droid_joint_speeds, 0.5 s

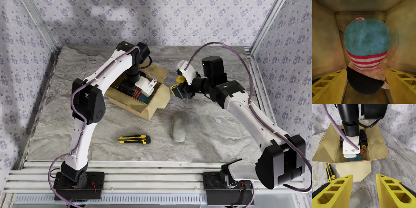R joints 21 76 62 -25 -30 -22, 324 -88 245, 45 71 -55, 84 -54 -1, 40. L joints -31 130 124 -85 0 90, 379 91 120, -3 1 -100, -88 47 3, 67. Camera -164 -9 923, 51 0 -86, 0 -100 0

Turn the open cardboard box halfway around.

[0.00, 0.00, 0.00, 0.00, 0.00, 0.00, 0.57, -0.01, -0.01, -0.01, 0.01, -0.01, 0.00, 0.15]
